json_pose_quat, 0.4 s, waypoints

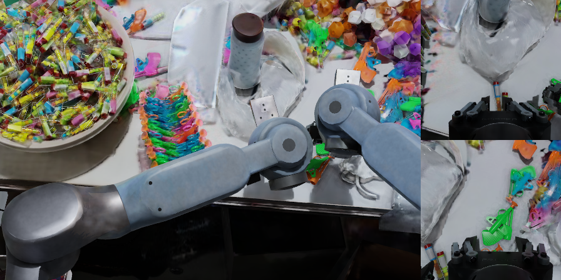R 666 -167 32, 31 -8 -95, -9 -99 6, 68. L 629 -48 31, 40 -1 -92, 28 -95 14, 22. Camera 112 24 1093, 46 4 -89, 9 -100 0
{"right": {"position": [0.666, -0.167, 0.032], "rotation": [0.034, 0.986, -0.038, 0.158], "gripper": 0.068}, "left": {"position": [0.629, -0.048, 0.031], "rotation": [0.039, 0.967, 0.155, 0.199], "gripper": 0.022}}

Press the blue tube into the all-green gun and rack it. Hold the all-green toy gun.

{"right": {"position": [0.666, -0.167, 0.031], "rotation": [0.036, 0.986, -0.038, 0.158]}, "left": {"position": [0.630, -0.048, 0.026], "rotation": [0.038, 0.967, 0.154, 0.199]}}
